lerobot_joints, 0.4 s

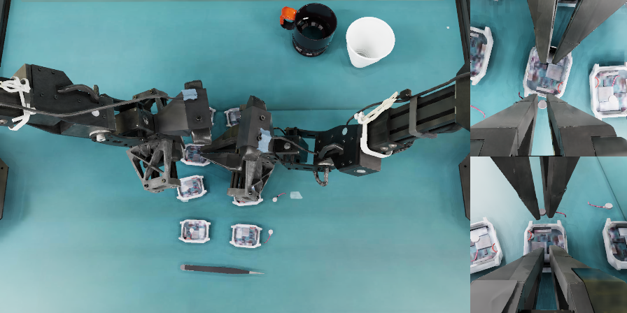R joints -8 31 35 0 -40 0, 70 43 21, 13 90 -43, 99 -14 0, 0. L joints 10 9 38 0 19 1, 72 86 33, 7 -38 -92, -99 -17 0, 5. Camera -161 -9 783, 28 1 -96, 0 -100 -1
{"right_j1.pos": -7.8, "right_j2.pos": 30.6, "right_j3.pos": 34.6, "right_j4.pos": 0.3, "right_j5.pos": -39.7, "right_j6.pos": 0.2, "right_grip.pos": 0, "left_j1.pos": 9.6, "left_j2.pos": 8.9, "left_j3.pos": 38.5, "left_j4.pos": -0.2, "left_j5.pos": 19.4, "left_j6.pos": 0.6, "left_grip.pos": 8}

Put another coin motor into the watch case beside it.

{"right_j1.pos": -7.8, "right_j2.pos": 30.6, "right_j3.pos": 34.6, "right_j4.pos": 0.3, "right_j5.pos": -39.7, "right_j6.pos": 0.2, "right_grip.pos": 0, "left_j1.pos": 9.0, "left_j2.pos": 13.0, "left_j3.pos": 34.5, "left_j4.pos": -0.3, "left_j5.pos": 18.7, "left_j6.pos": 0.6, "left_grip.pos": 0}
